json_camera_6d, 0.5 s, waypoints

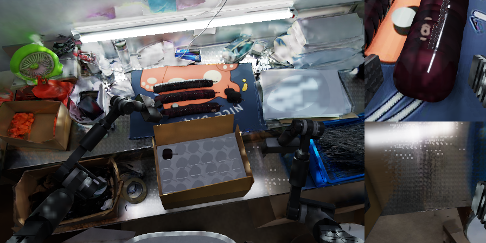R 425 152 1205, 2 47 88, 100 -2 -1, 80. L -98 -48 1308, 63 12 76, 44 75 -49, 67. Camera 1314, -2 -47 -88
{"right": {"position": [0.425, 0.152, 1.205], "rotation": [-0.014, -0.881, 0.472, 1.000, -0.020, -0.008], "gripper": 0.080}, "left": {"position": [-0.098, -0.048, 1.308], "rotation": [0.634, -0.648, -0.422, 0.444, 0.752, -0.486], "gripper": 0.067}}

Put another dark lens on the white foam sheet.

{"right": {"position": [0.425, 0.152, 1.205], "rotation": [-0.015, -0.881, 0.473, 1.000, -0.021, -0.008], "gripper": 0.080}, "left": {"position": [-0.096, -0.041, 1.324], "rotation": [0.636, -0.646, -0.423, 0.442, 0.753, -0.487], "gripper": 0.065}}
